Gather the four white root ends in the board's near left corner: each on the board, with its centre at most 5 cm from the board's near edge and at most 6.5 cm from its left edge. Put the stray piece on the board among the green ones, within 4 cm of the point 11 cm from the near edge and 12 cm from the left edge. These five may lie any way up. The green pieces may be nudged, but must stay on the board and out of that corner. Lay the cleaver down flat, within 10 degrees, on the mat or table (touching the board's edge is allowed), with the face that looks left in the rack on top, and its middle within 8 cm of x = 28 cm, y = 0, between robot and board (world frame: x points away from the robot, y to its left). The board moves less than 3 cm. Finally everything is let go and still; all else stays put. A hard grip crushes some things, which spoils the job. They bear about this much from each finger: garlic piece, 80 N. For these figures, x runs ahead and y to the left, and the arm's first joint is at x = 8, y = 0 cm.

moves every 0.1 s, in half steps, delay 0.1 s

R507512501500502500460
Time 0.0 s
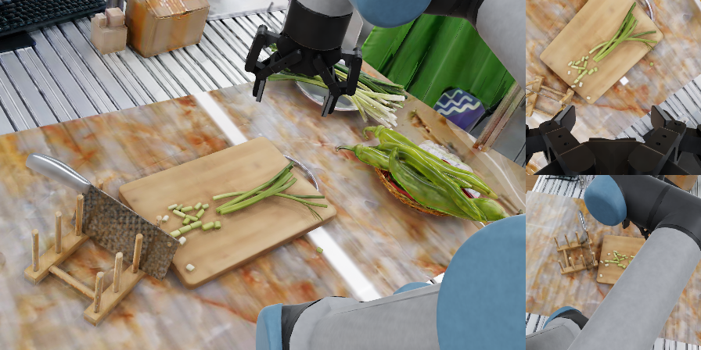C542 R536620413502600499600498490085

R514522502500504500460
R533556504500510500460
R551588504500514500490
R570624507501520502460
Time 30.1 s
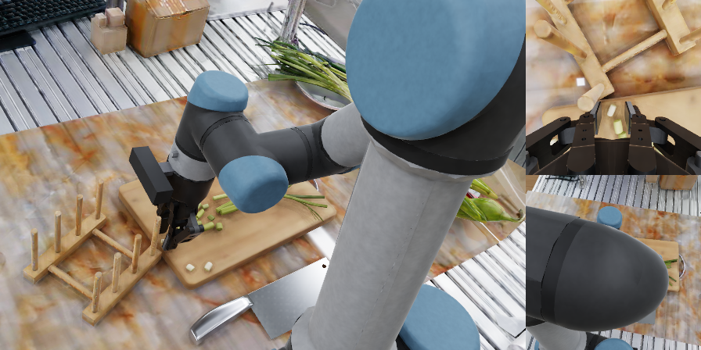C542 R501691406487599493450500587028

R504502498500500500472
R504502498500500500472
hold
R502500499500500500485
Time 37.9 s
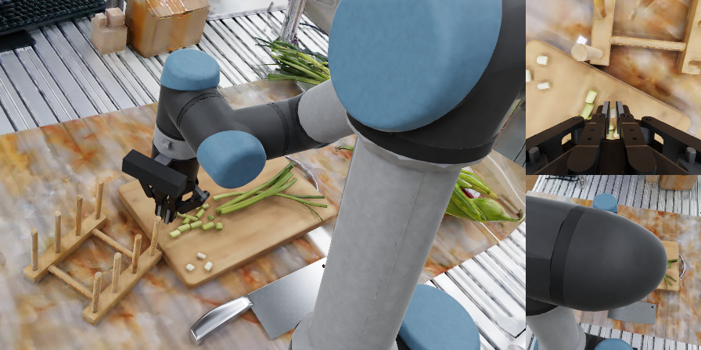C542 R501687415500600499411500545008

R519474465502606499493
R521484457502620499493
R522490454502630499493
R523492451503634501493
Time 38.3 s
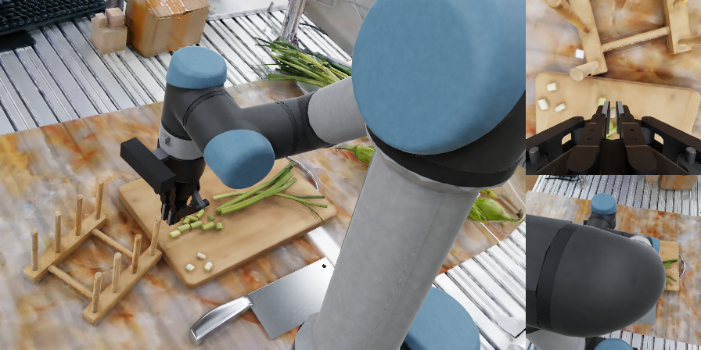C542 R503685411500600500439501579008

R525494450501636502493
R524494449501636502493
R522496449501634502493
R523496451500630500493
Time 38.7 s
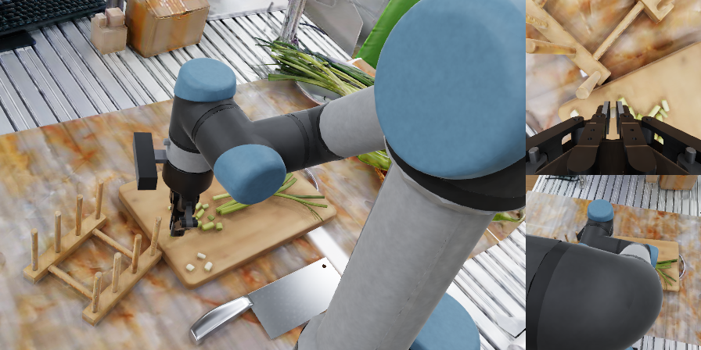C542 R506685405500600500492500600008

R520500457500616500493
R517504461500604500493
R514516469502582499493
R510528475502564499493
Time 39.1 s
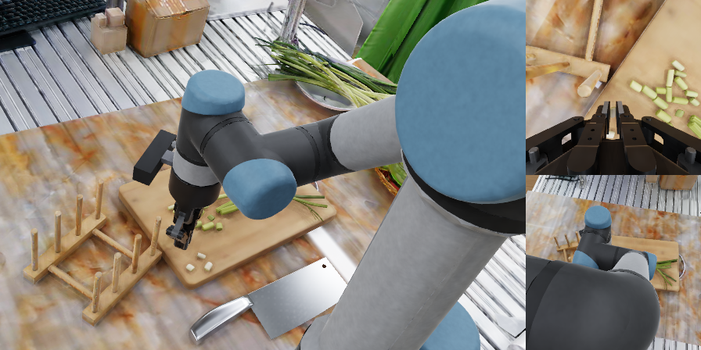C542 R509685400500600499539500592008

R506534484503542501493
R502536490501526502493
R500528496500514500493
R498518496500506500493
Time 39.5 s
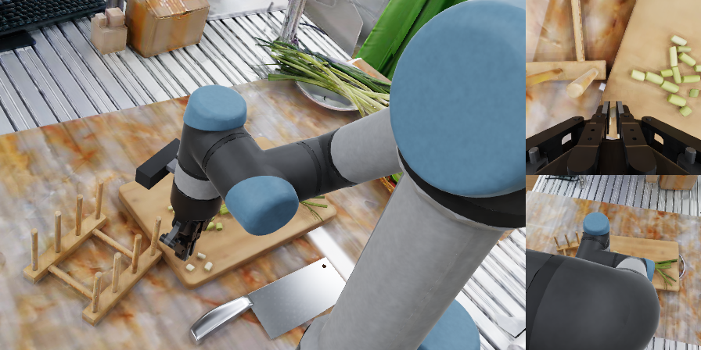C542 R510689398500600500554500584008

R499510498500502500514
R497504499500500500508
R497502499500500500508
R497500499500500500508
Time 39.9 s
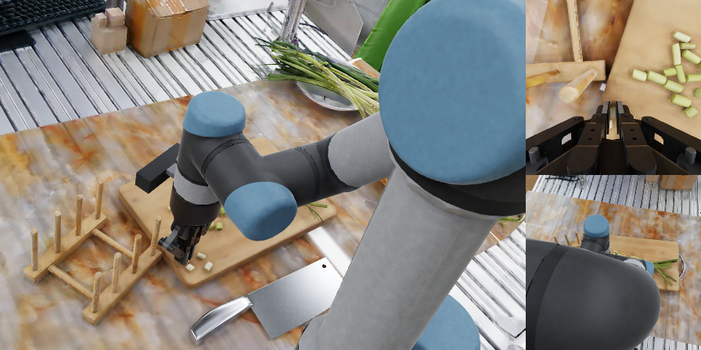C542 R510691398500600500555500584015

hold
hold
hold
hold
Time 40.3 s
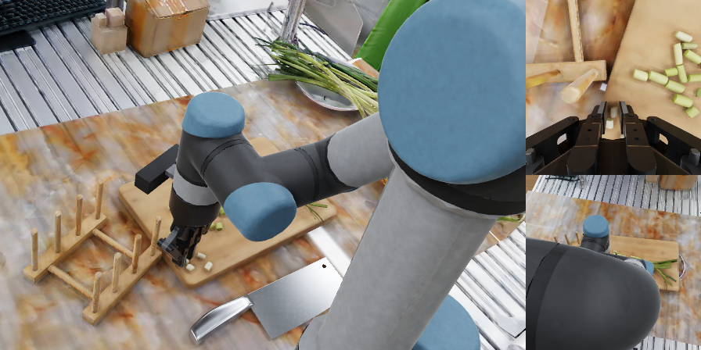C542 R510691398500600500555500584016

hold
R501488502
R501476502
R501442502
R501412502
R504372505500500500540
R507342505501500502540
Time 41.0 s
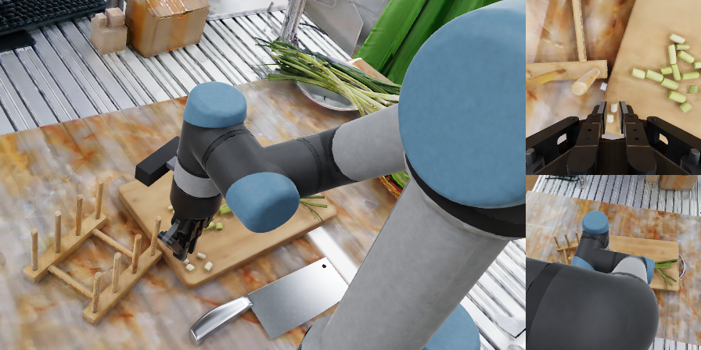C542 R510684398500600500555500584016

R513330509501500502540
R516326510501500502540
R519344511500500500540
R518362509500500500540
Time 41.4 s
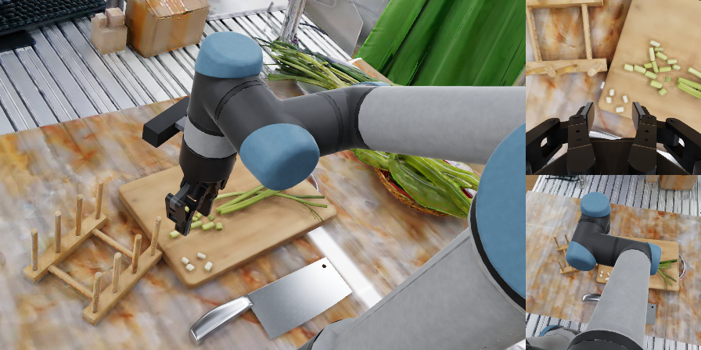C542 R511664399500600500555500584055

R515394508500500500530
R512420507500500500530
R509448505502500499518
R506470504
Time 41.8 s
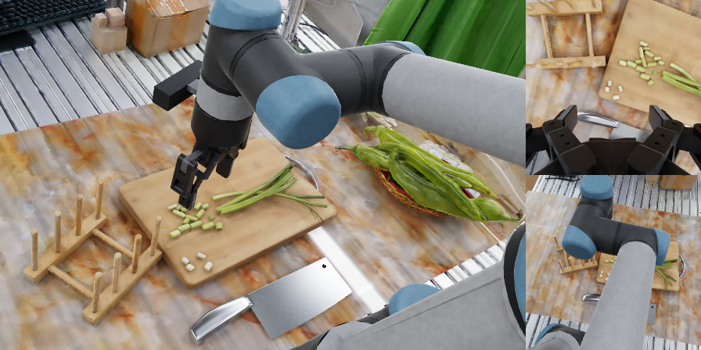C542 R512652400500600499555500584085

R504482503
R504490503
R501494502
R501496502
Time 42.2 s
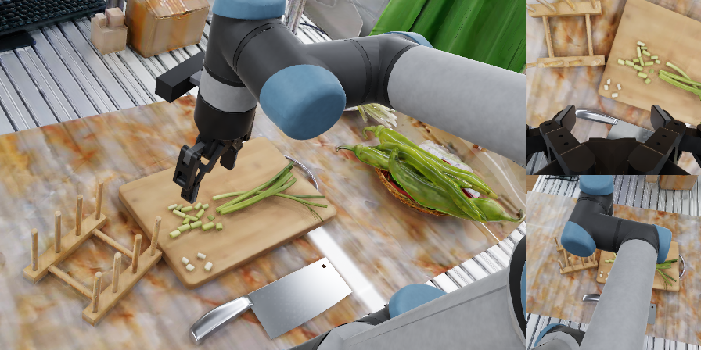C542 R513650400501600500555500584085

hold
hold
hold
hold
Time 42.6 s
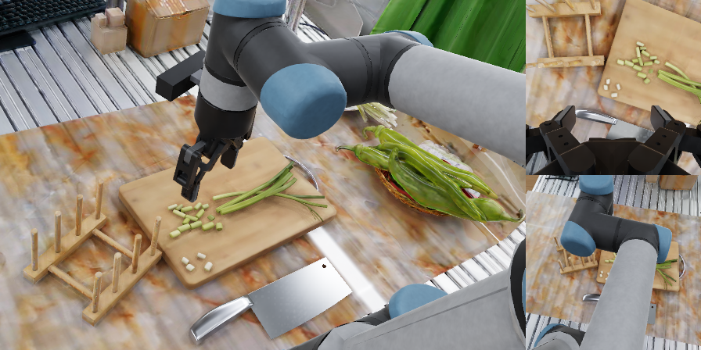C542 R513649400501600500555499584085

hold
hold
hold
hold
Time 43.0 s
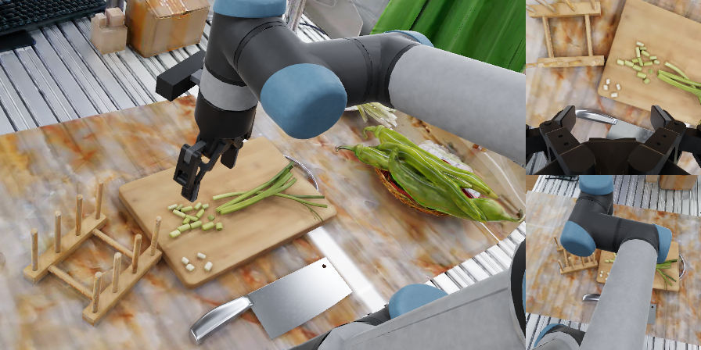C542 R513649400501600500555499584085

hold
hold
hold
hold
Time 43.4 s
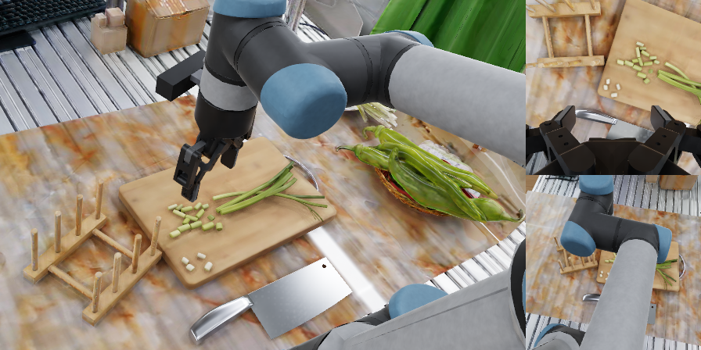C542 R513649400501600500555499584085

hold
hold
hold
